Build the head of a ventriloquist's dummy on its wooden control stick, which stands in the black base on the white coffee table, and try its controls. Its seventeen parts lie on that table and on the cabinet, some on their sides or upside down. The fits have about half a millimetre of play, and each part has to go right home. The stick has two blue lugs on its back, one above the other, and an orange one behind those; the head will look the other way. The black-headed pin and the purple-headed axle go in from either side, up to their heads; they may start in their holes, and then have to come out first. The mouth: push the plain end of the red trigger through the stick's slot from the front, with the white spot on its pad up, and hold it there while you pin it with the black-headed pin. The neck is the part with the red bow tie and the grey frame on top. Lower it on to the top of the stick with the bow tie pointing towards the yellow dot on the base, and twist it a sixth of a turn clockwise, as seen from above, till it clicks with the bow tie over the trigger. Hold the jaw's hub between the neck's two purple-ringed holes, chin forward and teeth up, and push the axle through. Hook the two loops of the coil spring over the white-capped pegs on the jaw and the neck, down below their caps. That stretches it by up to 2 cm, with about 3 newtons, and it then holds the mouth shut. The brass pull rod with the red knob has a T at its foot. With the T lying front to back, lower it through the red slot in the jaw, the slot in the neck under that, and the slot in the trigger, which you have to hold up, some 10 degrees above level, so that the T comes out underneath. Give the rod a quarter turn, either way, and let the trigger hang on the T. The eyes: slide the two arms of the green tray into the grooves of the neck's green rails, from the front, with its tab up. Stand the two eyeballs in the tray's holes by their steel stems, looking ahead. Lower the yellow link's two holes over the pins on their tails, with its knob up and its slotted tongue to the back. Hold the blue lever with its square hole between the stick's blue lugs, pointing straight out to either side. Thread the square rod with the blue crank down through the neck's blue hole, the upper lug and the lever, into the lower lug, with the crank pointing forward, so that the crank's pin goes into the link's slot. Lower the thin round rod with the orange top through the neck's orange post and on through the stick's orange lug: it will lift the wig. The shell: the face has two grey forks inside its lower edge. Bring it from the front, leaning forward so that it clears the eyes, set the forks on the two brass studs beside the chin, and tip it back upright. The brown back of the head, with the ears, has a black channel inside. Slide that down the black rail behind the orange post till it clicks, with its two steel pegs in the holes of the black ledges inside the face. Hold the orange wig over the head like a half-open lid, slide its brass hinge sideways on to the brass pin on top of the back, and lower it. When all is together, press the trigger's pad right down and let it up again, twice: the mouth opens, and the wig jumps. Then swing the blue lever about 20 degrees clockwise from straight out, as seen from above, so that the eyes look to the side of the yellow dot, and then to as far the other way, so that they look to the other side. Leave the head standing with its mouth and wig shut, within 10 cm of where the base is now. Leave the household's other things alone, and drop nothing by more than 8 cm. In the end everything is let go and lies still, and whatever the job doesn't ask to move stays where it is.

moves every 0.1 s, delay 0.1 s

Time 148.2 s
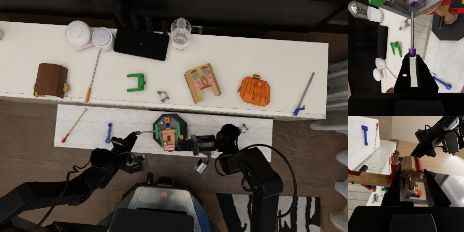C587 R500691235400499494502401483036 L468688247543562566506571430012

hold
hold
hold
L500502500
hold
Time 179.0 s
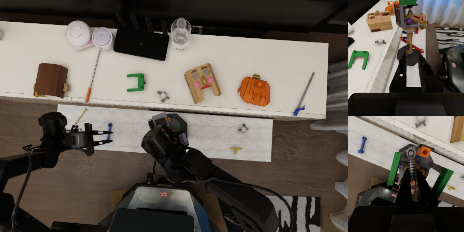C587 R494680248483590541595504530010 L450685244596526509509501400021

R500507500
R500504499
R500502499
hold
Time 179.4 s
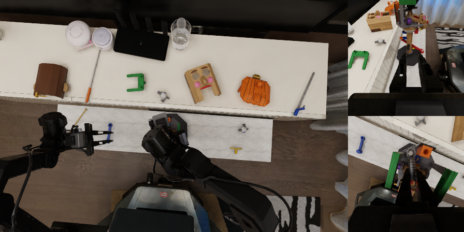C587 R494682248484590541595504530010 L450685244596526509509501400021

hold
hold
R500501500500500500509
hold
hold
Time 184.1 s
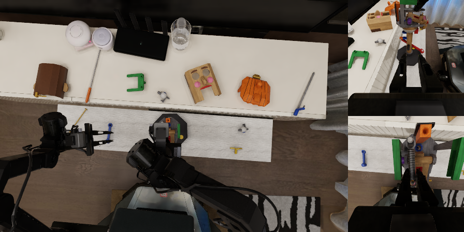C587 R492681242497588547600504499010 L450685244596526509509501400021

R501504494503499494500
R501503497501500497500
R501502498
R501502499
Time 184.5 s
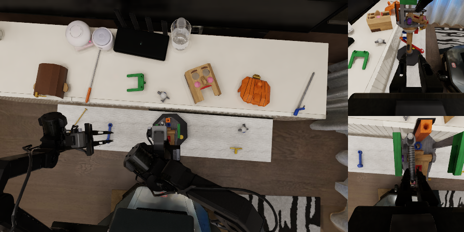C587 R492682241501587549600499499010 L450685244596526509509501400021

R501502499
R501501499
hold
hold
hold
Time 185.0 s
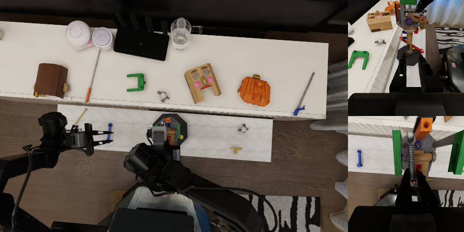C587 R492682241502587549600499499010 L450685244596526509509501400021

hold
R501501502505499500500
R501502504509499501500
R501502503511500502500
R501503501511500502500
R501501500507500502500
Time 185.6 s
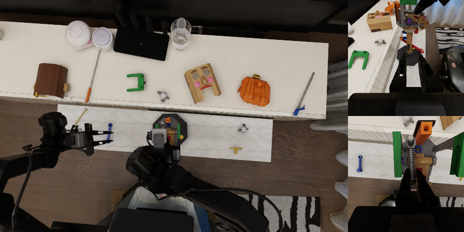C587 R492684242501581559600499500010 L450685244596526509509501400021

hold
hold
hold
hold
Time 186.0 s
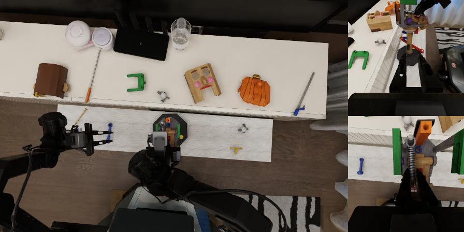C587 R492684242500579562600500500010 L450685244596526509509501400021

hold
hold
hold
hold
R500499501500500500514
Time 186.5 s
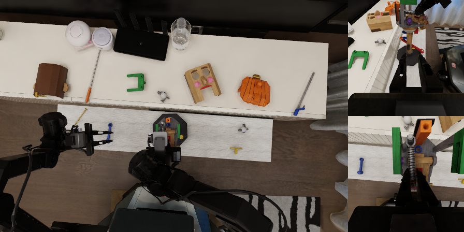C587 R492684242500579562600500500010 L450685244596526509509501400021

R500500501500500500508
hold
R500499502
R500499502
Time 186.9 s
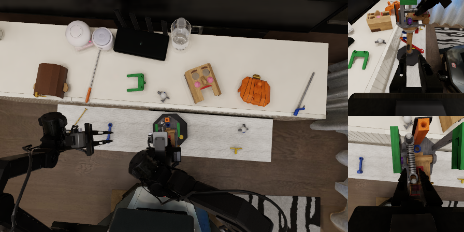C587 R492684241500579561600500500018 L450685244596526509509501400021

R500499502
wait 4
R500495497
R499491494
R499487490
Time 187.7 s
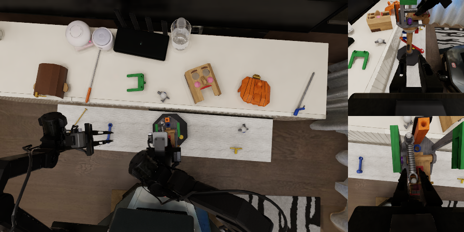C587 R492684241500579561600500501018 L450685244596526509509501400021

R499482488
R499486493
R499492498
R500497501
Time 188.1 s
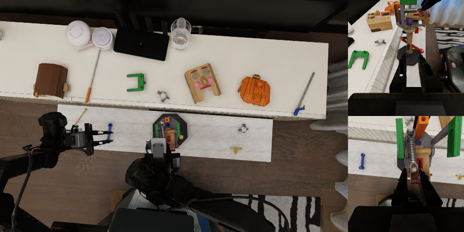C587 R491680237499579561600500502018 L450685244596526509509501400021

R501498501
R501498501
R501498501
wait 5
L491510504498497503500
L482519507497494505500
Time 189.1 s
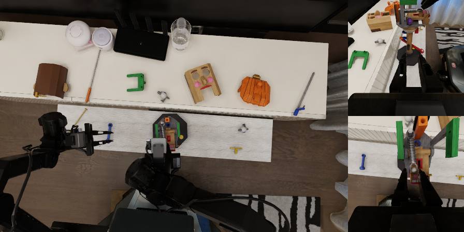C587 R492679237499579561600500501018 L450685244596526509510501400021

L475526508496492506500
L473528507497491506500
L473527507498491506500
L472526505497491506500
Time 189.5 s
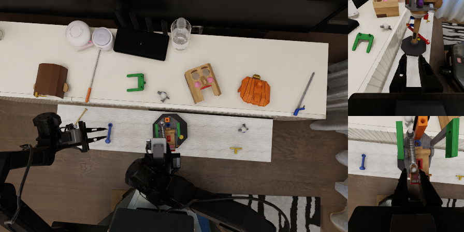C587 R492679237499579561600500501018 L441694247593533518520498402021

L471526504496491506500
L470526503496491506500
L470525501497491506500
L469525500497491506500
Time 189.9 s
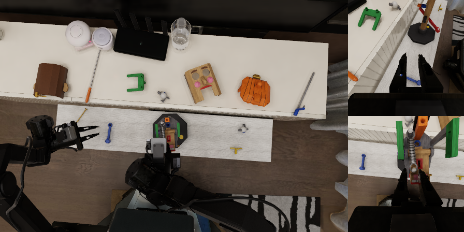C587 R492679237499579561600500501018 L428704249586542528533497406021

L469524499496491505500
L468523498496491505505
L467523496497491506505
L468522495497491506500
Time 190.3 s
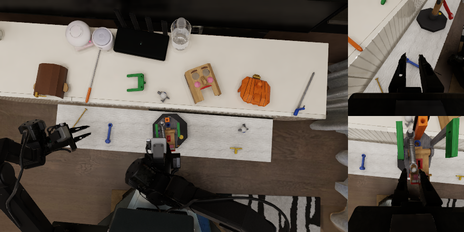C587 R492679237499579561600500501018 L418712249580548535543495410024

L468521493496490505500
L467521492496490505500
L467520491496490505500
L467519489496490505500
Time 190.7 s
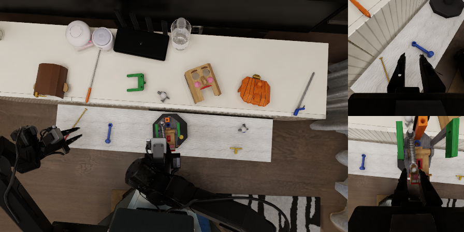C587 R492679237499579561600500501018 L404721247570556544556495417026

L468518488497491505500
L468518487496491505500
L468518485496490505500
L468517484497490506500
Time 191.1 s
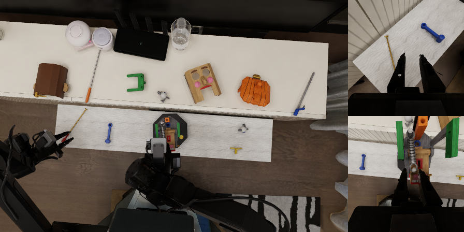C587 R492679237499579561600500501018 L393727243562562549565496424026

L468516482496490505500
L470515481496490504500
L472513482497491504500
L477511484497492504500
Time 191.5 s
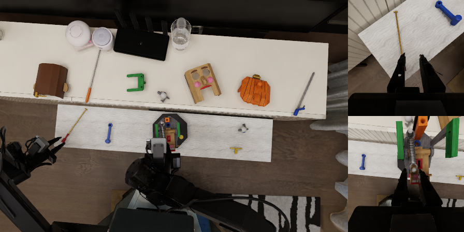C587 R492679237499579561600500501018 L379733236549568554575498434026

L482508487497493503500
L490505492499496502500
L492504493499497501500
L492504492499497501500
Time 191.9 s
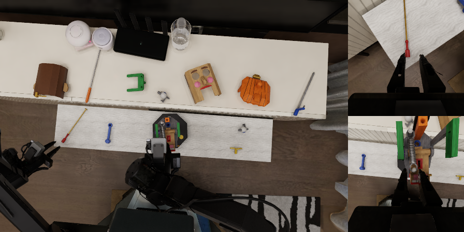C587 R492679237499579561600500501018 L374735233544571556579499439026

L491504493499497502500
L493504494499497502500
L494503494
L494503494499498501500
